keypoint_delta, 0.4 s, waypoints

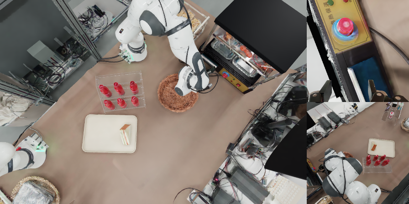R 411 1093 476, 74 36 57, -46 89 3, 55. Camera 1214, 0 98 21, 100 0 0

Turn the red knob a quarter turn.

R560506478522538432507498492
